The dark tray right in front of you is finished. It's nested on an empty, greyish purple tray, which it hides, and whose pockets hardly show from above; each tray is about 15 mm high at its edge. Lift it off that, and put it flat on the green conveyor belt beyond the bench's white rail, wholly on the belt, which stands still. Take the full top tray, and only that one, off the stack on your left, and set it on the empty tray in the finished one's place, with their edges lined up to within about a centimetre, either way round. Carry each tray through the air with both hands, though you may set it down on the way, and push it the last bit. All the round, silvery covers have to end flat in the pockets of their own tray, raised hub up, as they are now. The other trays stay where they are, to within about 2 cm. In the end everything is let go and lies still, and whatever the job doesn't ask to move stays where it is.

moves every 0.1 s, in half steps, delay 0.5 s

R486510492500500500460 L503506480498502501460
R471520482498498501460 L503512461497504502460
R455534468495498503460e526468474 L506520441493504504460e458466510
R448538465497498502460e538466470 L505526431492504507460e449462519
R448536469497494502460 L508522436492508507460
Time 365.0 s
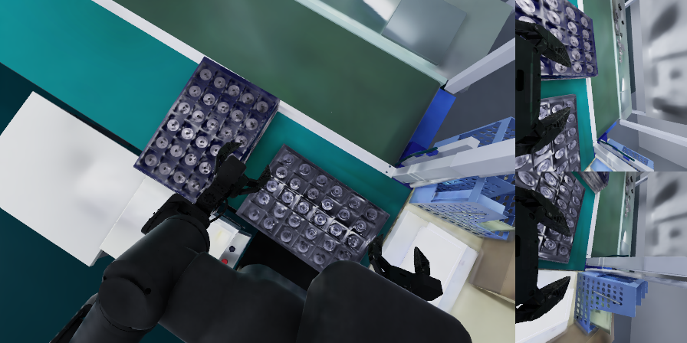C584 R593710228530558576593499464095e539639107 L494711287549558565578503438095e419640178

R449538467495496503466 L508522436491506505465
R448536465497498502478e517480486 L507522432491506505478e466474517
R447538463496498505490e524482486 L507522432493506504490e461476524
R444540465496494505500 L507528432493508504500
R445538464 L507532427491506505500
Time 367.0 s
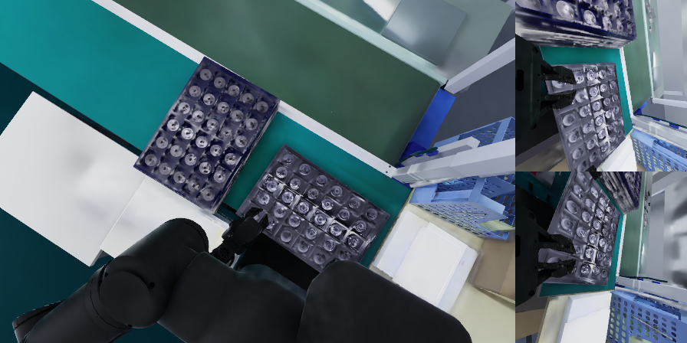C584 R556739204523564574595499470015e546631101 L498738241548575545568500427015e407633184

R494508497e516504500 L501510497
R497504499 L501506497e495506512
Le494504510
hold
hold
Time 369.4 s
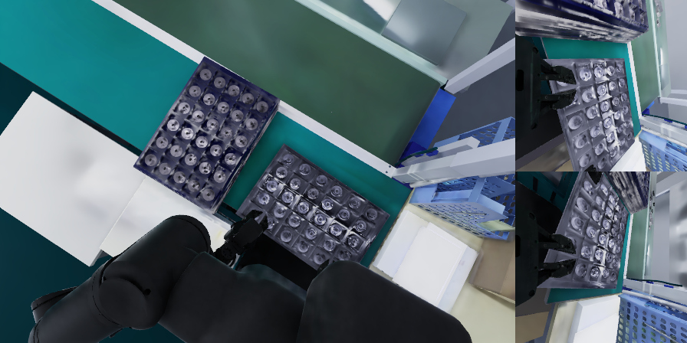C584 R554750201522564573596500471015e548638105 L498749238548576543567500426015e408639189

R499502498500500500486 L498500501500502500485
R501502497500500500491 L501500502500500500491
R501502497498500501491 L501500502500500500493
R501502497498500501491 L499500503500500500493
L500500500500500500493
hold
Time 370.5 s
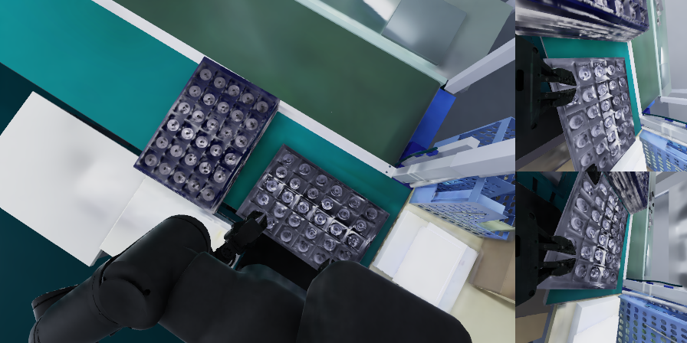C584 R554750202522564573596500471010e549638105 L498749238548576543567500426008e408639189

R500470500 L500472500
R500488500 L500488500
R500496500
R501496502
R501496502
R501494502
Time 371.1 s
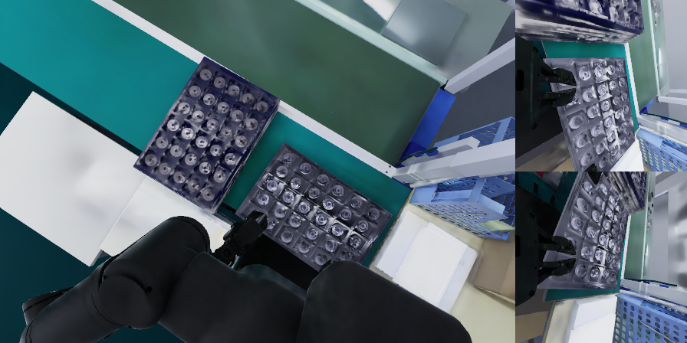C584 R554744202522565573596500471010e549635102 L498743238548577543567500426008e406636189

R501496502
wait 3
R501474502 L500476500
R501452502 L500454500
R499422498 L500424500498500501493
R498402497497500499491 L499406498
R501410530497494499491 L495414519497494499493
R501430559498490501491 L487434537497488499493
R505460575501488502491 L489462550500488500493
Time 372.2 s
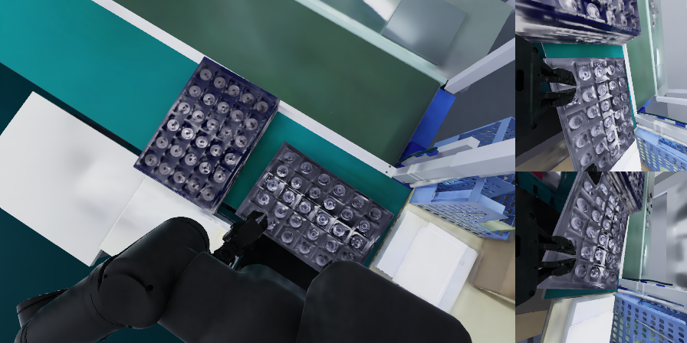C584 R554740202522565573596500471010e550632101 L498739239548576543567500426008e405633189

R505486578503488501491 L490486552500488500493
R508496580502488499491 L491498553500488500493
R508494555502494499491 L497498539502492499493
R512492558503498498491 L505498545502494499493
R511498565502498499491 L506502556
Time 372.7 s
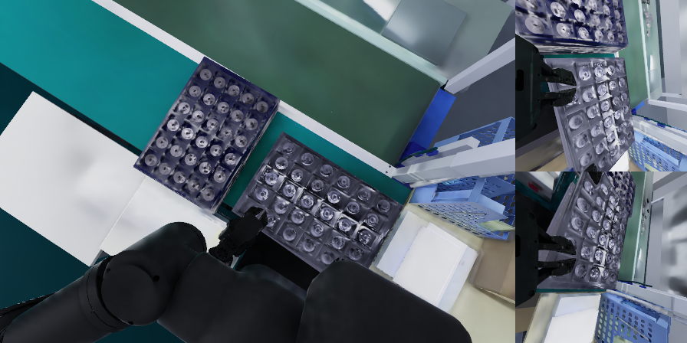C584 R554722207519566573597499475010e554622096 L497722242546577543570498428008e400624188

R517492582504496500491 L511494572504496500493
R512492558 L508494551504496500493
R515492556e488544532 L513496552
R516496562501502502491 L517502564
R524490576 L524494580503502498493e523570549
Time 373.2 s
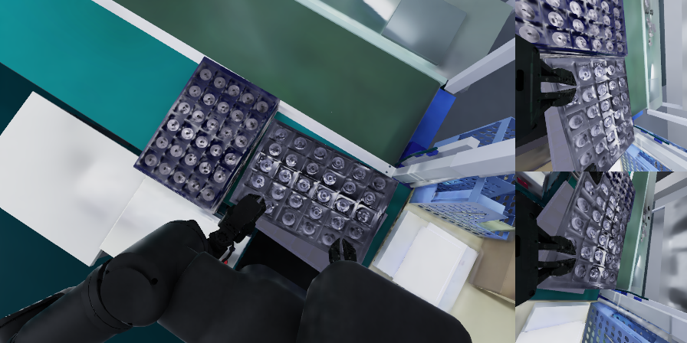C584 R555721224513567573599499484010e556634102 L496721253542578546575498434008e404629186

R517490555504504500491 L518494556e512544542
R518492552 L517498555
R519500558 L520504560
R527492572502504499491 L529498576502502499493
R519492551 L521496554
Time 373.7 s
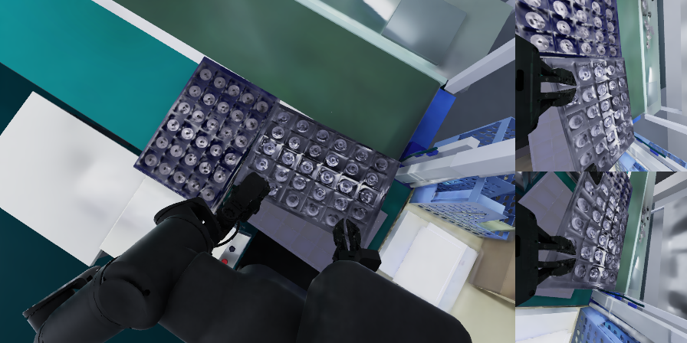C584 R559721238511567574599500485010e554647111 L499720267542578547576498435008e409641191

R521492550e522530543 L522496552
R527498556e529534552 L530502557
R536492569502502499492 L537498571502502499494e539546574
R525492548 L526496550e521526557
R524492546 L526496550
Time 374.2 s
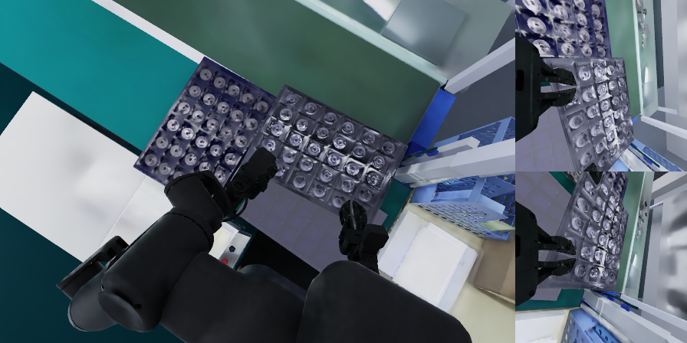C584 R564721251513566574599499483010e554657122 L504720281543577547575498434008e415654202

R529498552e531522551 L531502556
R539494565502504499492e537524562 L541498569500502500494
R528492546 L528498546
R526492547 L528498546
R530498554 L533502555500502500494e527510565
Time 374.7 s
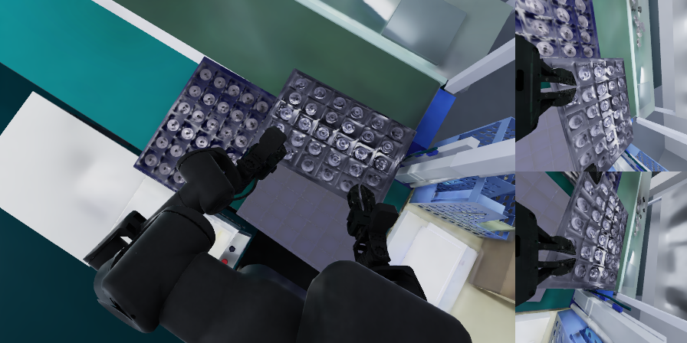C584 R570721263514566574598500481010e558664134 L511720294543577546574499433008e423663214

R539494565503502501492 L542498566e530506577
R525494545e531506540 L526496547
R524494544502502499492e536504539 L525498545500502500494
R532496553 L533500555
R538494564502502499492 L540498567500504500494
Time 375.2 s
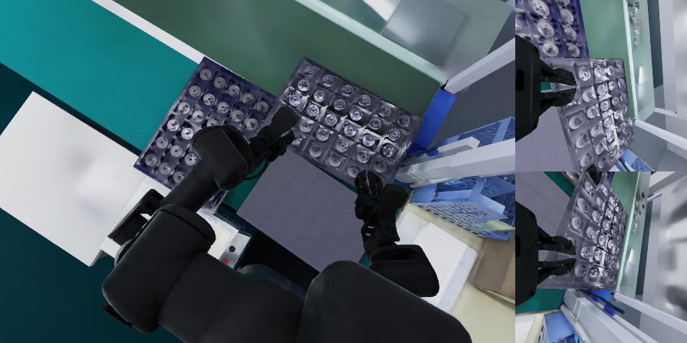C584 R576721274515566573598500480010e564669146 L518720306544578545573499432007e431668227

R524494544 L527498544
R524496544 L525498545
R530498554500502500492e537494553 L533502555
R536494565e542490563 L540498567502502499494e530484566
R527492544 L527496544e515486547
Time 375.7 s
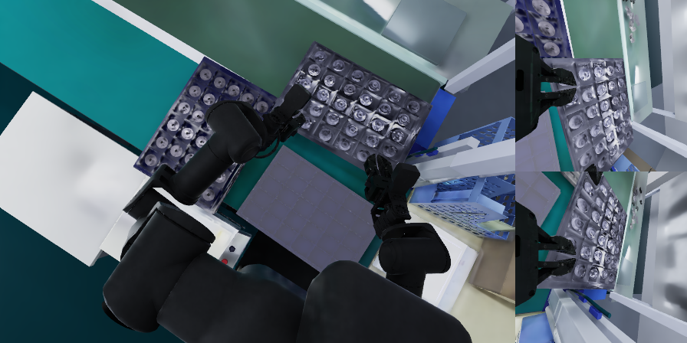C584 R584721287516566574598500479010e570670158 L526720319545578545572498431007e438669241

R522512538502502499492 L522516538
R523532545 L525536545
R527540552e528486553 L528544551
R517520534e531486535 L519524533
R514530522 L513536518
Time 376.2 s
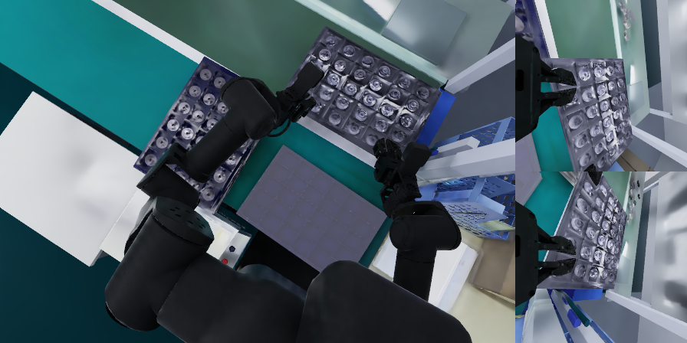C584 R591721299517566573597500477010e576670170 L534720332546577544571498430007e445667254

R514552522 L515556519
R512572521 L513574518497502504494
R506544515 L507546512
R506540515e514488529 L507542512
R510544517e514486533 L511548515
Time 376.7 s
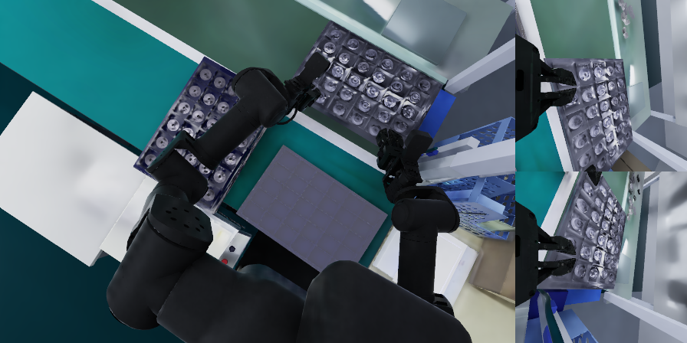C584 R596728308518565574597501476010e580668178 L539727342546577545571499430007e451665261

R510550510 L508552507
R506538510 L507540508
R503526510 L504530507
R502522508 L504524503
R501520506e509490520 L501522502
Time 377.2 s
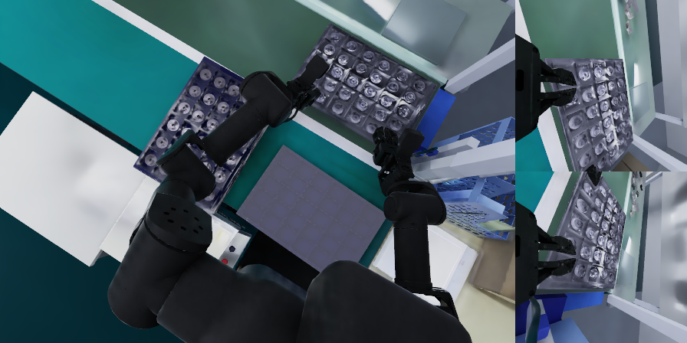C584 R599741312518565574597501476010e580666185 L541740346546577544571499429007e456664263

R502516503e514488517 L503520501
R504512503 L504516500
R504512503 L504514500
R501514502 L502516499
R498516501 L499518498e501494511
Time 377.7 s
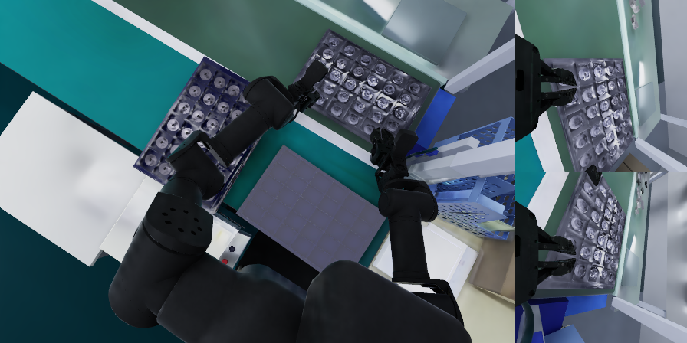C584 R600750314518565574597501476010e580665191 L542749348545577544571499429007e460664264

R498512501 L498514497e497494511
R497506499e509492509 L496508497
R497504499e510494506 L497504499
hold
hold
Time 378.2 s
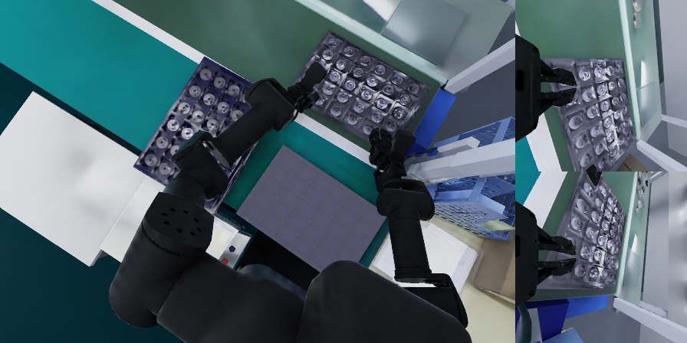C584 R601753314518565574597500476010e581664194 L543753348546577544571499429007e462663265

hold
hold
hold
R498500501498500501514 L499500498500500500514
R498500501498500501506 L499500498500500500508
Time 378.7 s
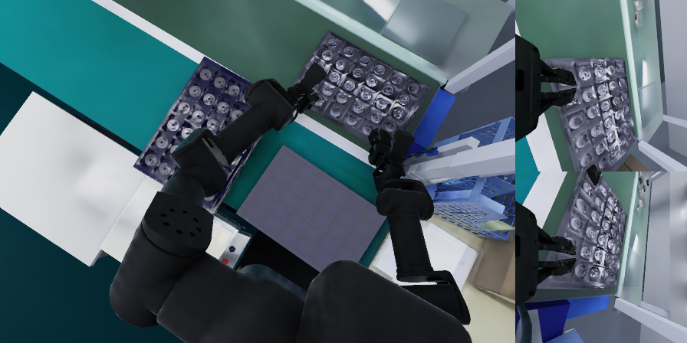C584 R600754314518565574597500476009e581663195 L543754348545577544571499429007e462662266

R498496501 L500498500500500500506
R499492503 L504494500
R500488504 L504488500
R499484503 L505482502
R499474503e525494488 L504474503
R500468500e531492485 L501466502
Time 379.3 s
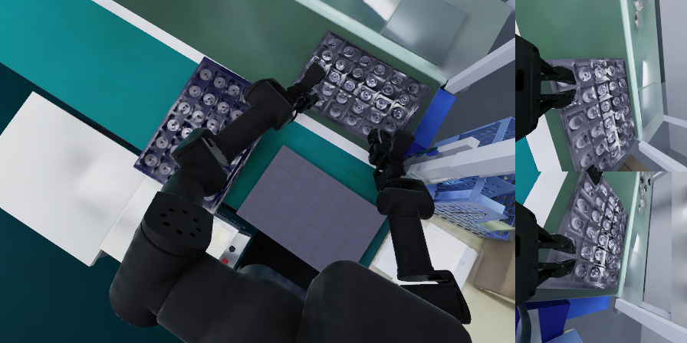C584 R600754314518566573597500476015e582663195 L542754349545578544571499429014e462662266

R492462486 L499460498
R478460473 L498460497
R458458450 L496444497
R451448433 L495428496501498497500
R441440428 L489414497
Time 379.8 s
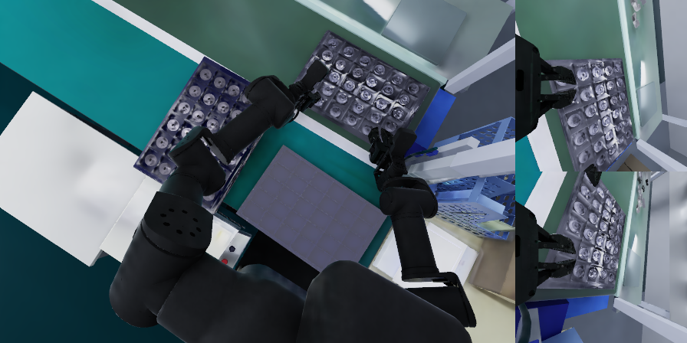C584 R600751314518566573597501475015e584662192 L543750349545578544570499429014e461662267

R437442425500496500500 L482412492502496499500
R438454439501492502500 L469430494
R445466451503488501500 L466448492501496497500
R448472456503488501500 L456462491
R466486469500492500500 L473476492
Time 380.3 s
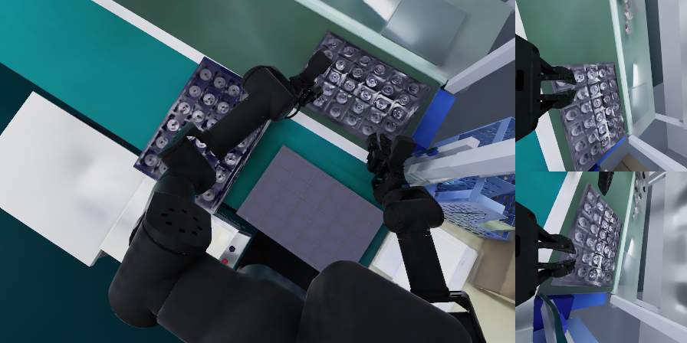C584 R592738304519566573597500476015e590663179 L542736348545578544571499430014e455662267

R459490472498486501500 L466486492503496501500
R444484470501480502500 L451490486
R435480466504478503500 L441490485500496500500
R433486467503474501500 L435496486500494500500
R432490469503472501500 L431502484502494499500
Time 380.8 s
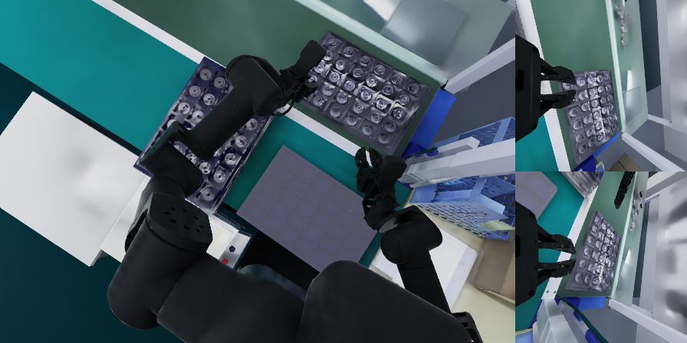C584 R578728292513564576599500483015e594663164 L534721346544577546573499432014e447662264

R444490474503478501500e504496482 L438504484
R443488477503478501500e503496485 L440504483500496500500
R434490473501474502500 L436502483
R442492475503476501500 L441502485500496500500
R444490479503476501500 L439502486500494500500
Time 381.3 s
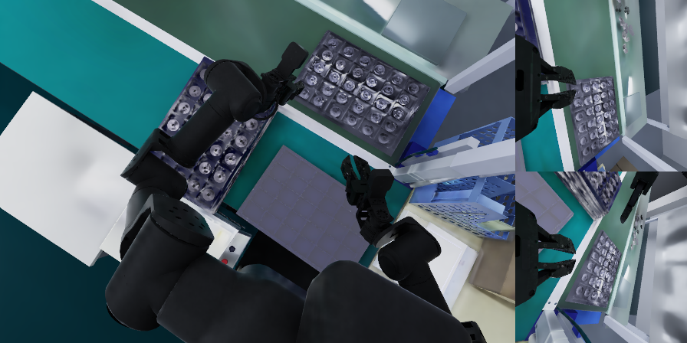C584 R563724284497563578600502502015e597660159 L521718344543576549576499435014e437662259

R435490479503474501500 L438502484
R440488483503478501500 L438504484500496500500
R438490484503478501500 L441504485501496502500
R431490488504476500500 L442502482500496500500
R429492487504476503500 L438502484500496500500
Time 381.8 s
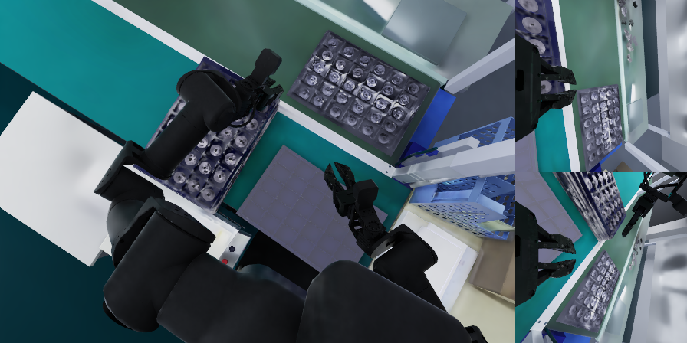C584 R548722278480561577597502523015e599658156 L506719341541576550578499438014e425660251

R425490494504476503500 L440502483500496500500
R426492498503478501500 L440502483500496500500
R424494499503478501500e477518524 L440502483500496500500
R453496501503486501500e482514513 L460502490
R453496501502488503500 L462502489501496502500
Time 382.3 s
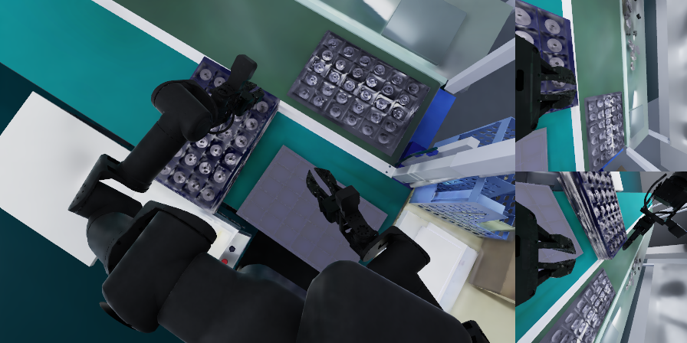C584 R532720273464559572590502544015e600658158 L491719338539576552580500441014e415657243

R435500498501482502500 L452498488
R423496502503480501500 L440502483500496500500
R452494504503488501500 L461504488
R453496501503488501500 L463504487500496500500
R436498501503482501500 L454500487
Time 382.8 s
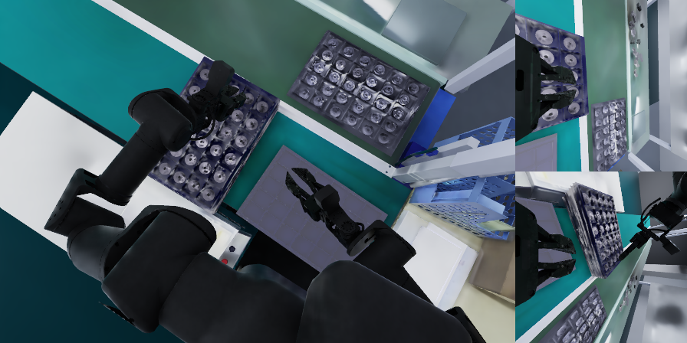C584 R516719273451557566581502559015e597661164 L478719335537575554582500443014e408652235

R421496503504478503500 L439502486500496500500
R453494506503488501500 L459502489
R455498505503490501500 L460508486500496500500
R438502505503486501500 L451506486
R422502505503482501500 L437510482500496500500
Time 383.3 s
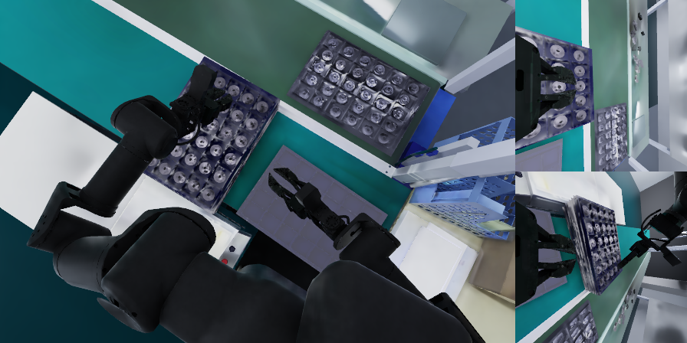C584 R501720272442556559572502570015e593663170 L467719333536575556584500446014e403648229

R450496505503488501500 L457508490
R455500509501492502500e467508519 L464512488498496501500
R451508511500494500500e461510520 L465508490
R446506510501496502500 L461512488
R456504504501494502500 L466510489
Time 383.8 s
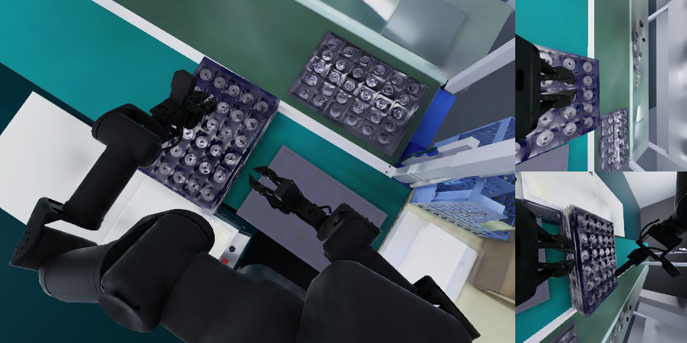C584 R488720272435554552563501578015e588665178 L457719330536574557585500447014e400644222

R470504503 L475508491
R476504507 L481506495
R479504507 L485506494
R480502505 L487506493
R482502505 L487506493
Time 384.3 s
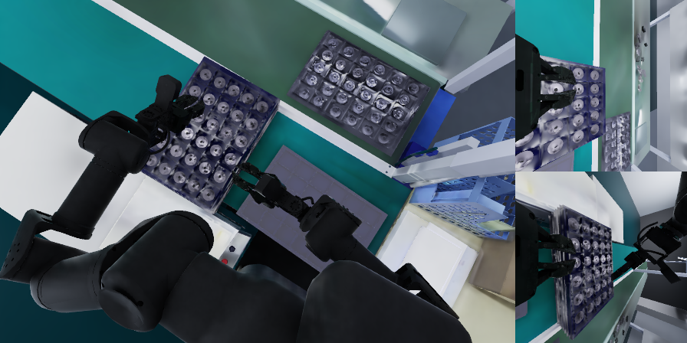C584 R474722274430553547556500583015e579667185 L446722328534574558586500449014e398641217

R483502503 L488506495
R483502503 L488506495500498500500
R483502503e494496515 L488506495
R489500501e499496514 L491504496
L495502496
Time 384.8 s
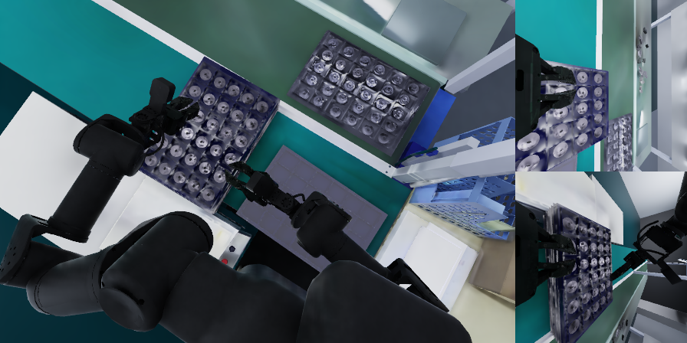C584 R469723275429553547555500583015e575667188 L442723327534574558586500449014e398640216

hold
hold
hold
hold
hold
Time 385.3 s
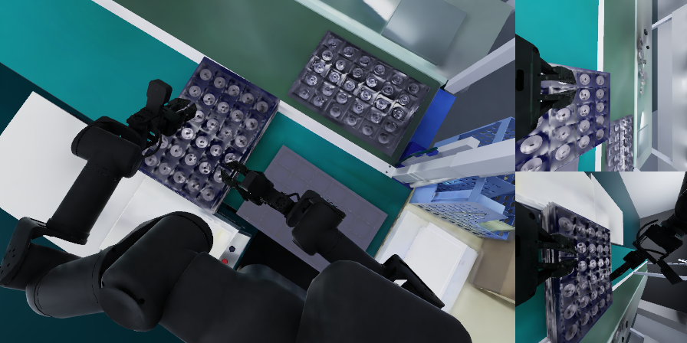C584 R466724276429553546555500583015e573667190 L440724327534574558586500449014e398640215

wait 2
R503512501 L503508501
R504520503 L503516501
R507524501 L502520499
R503514498 L502512499
R501512497 L503510501
R501514497 L503514501
R501514497 L502512499
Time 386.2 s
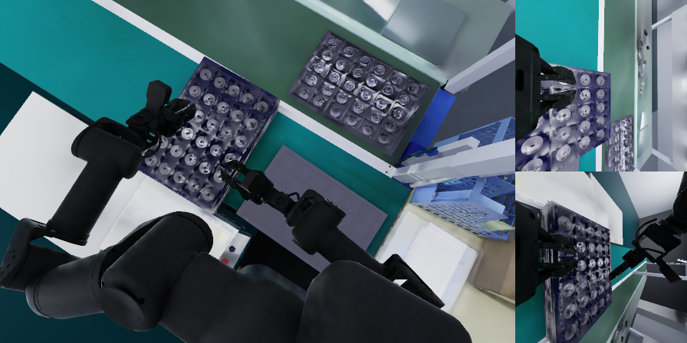C584 R466725276429553547555500583015e573667190 L440725326533574558586501450014e398640215

R501514497 L502512499
R498516497 L501514502
R498514497 L503512501
R498506497e504498507 L502504499
R501504497e506496506
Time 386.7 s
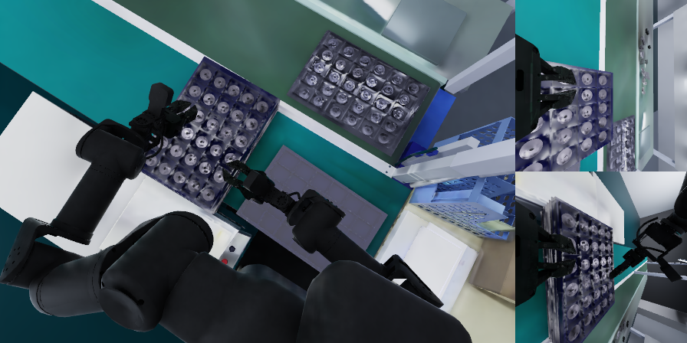C584 R467728277429553547555500583015e572667190 L440728326533574558586501450014e399641215

R503502501
R503502501
R502502499
hold
hold
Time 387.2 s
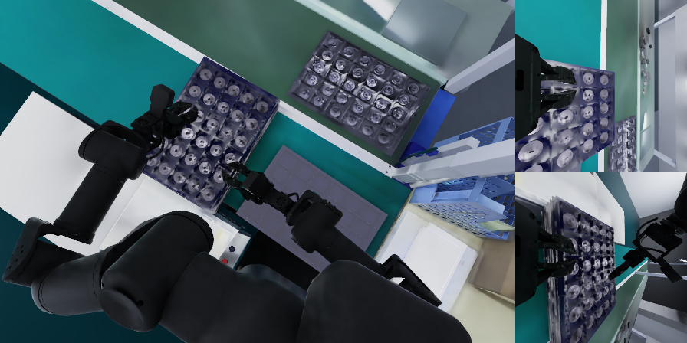C584 R466730276429553547555501583015e572667190 L440730326533574558586500450014e399642216

hold
R502502499500498500486 L500500500500500500486
R502500499500498500486 L500500500500500500486
R501500502502500499491 L500500500500500500492
hold
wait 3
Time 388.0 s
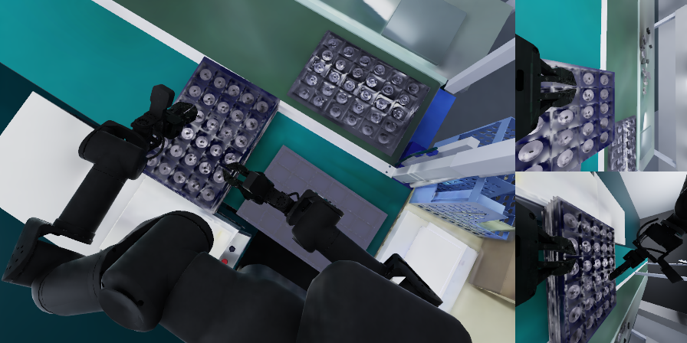C584 R466731276429553546555501584008e572667191 L440730326533574558586500450007e399642216

R500492500 L500492500
R500484500 L500482500
R501468502 L501468502
R499460503 L501460502
R499470503 L500472504
R499486503 L499488503
R498496501
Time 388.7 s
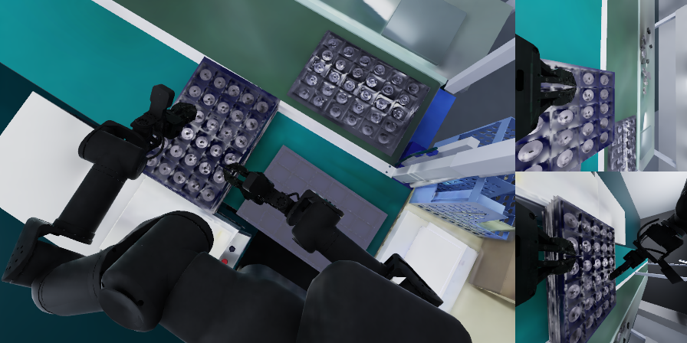C584 R466730276429553546554500584006e573667191 L440729326534575558586500450005e399642215

R498496501
R498496501
R498496501
R499496503
hold
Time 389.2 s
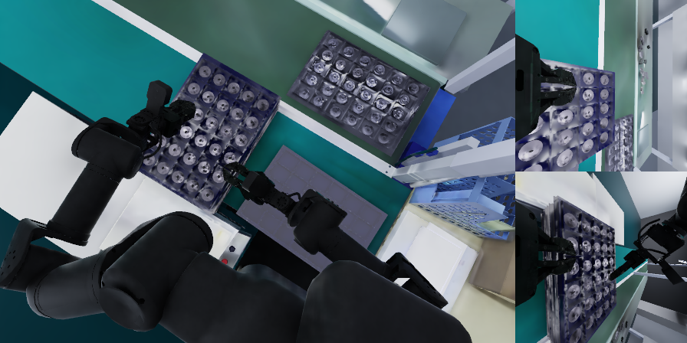C584 R467725276429553546554499584006e574667191 L440724326534574558586500449005e398640215

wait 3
R515500494500504500496 L522500499500504500496
R530500488500510500496 L544500496500510500496
R540502482498514501496 L565502493500514500496
R546502479498514501496 L574502493500514500496
R545504482500514500496 L572502494499514498496
R545504482500514500496 L571500492499516498496
R546502479500514500496 L575500490500516500496
R548502480499514498496 L577500491500516500496
R547502481499516498496 L577500491500516500496
R548502482500516500496 L580500492500516500496
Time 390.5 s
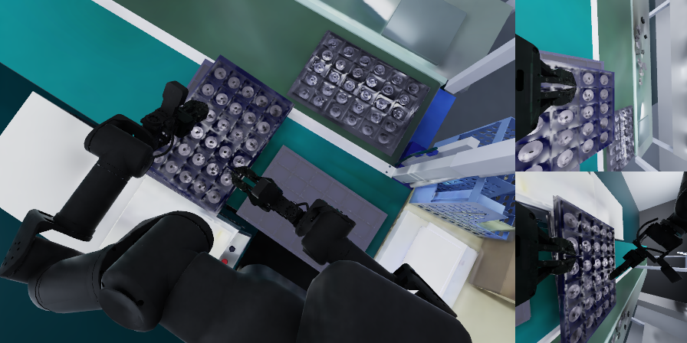C584 R474724273433553552561500579006e579667184 L451724325538574555582500443005e398641217

R547504481498514501496 L579502490499516498496
R548504482500514500496 L579500490499516498496
R546502483500516500496 L579498490500516500496
R545502482500516500496 L579498490500516500496
R547502481500514500496 L579498485500516500496
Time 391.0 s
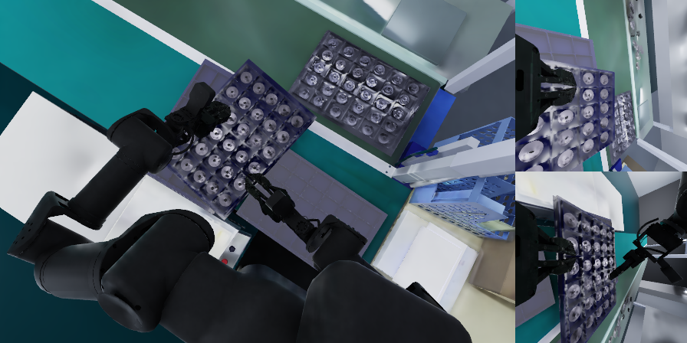C584 R486724269441553561572500570006e585667173 L471724323545574549573500432005e400644225

R546502479500514500496 L578500484499516498496
R544502480500514500496e505492451 L578498484499516498496
R542502476498516501496e502490451 L575500478500516500496
R542502472498516501496 L575500474500516500496
R542502472499514498496 L575500474499516498496
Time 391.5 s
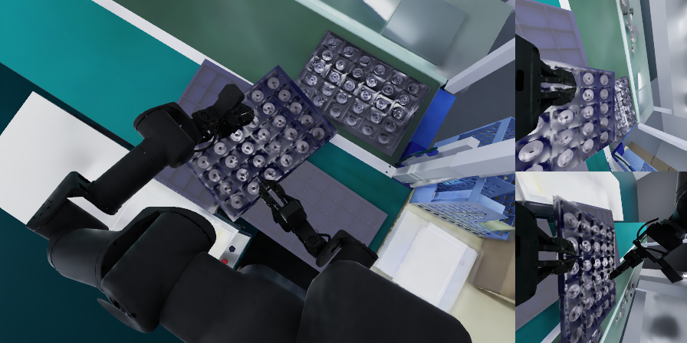C584 R497724265449553568580500560006e589665163 L489724321551574543564500423005e404648234

R541502470499514498496 L576498471499516498496
R539504467500514500496 L573500466500516500496
R538504465500514500496 L572502464500516500496
R537504463500514500496 L570500461499514498496
R536502462500514500496 L568500457497514499496
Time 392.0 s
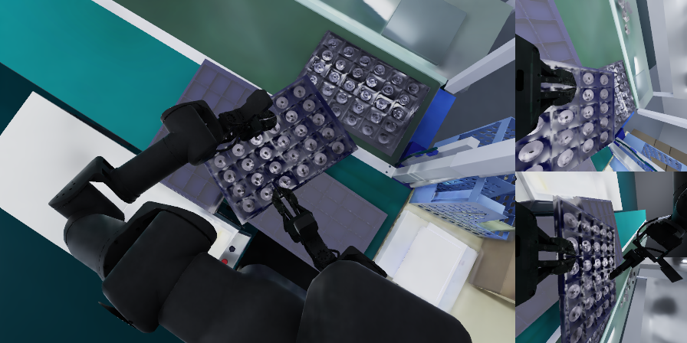C584 R508724259458553574587500549006e592662152 L507724316556574536553500415005e410652242

R534502458499514498496 L567500456498516501496
R534502458499514498496e500478454 L566498454500516500496
R532502455500514500496e500476454 L561498450499514498496e533520502
R530504451498514501496 L559500446499514498496e534520499
R530504451498512501496 L558502444500514500496
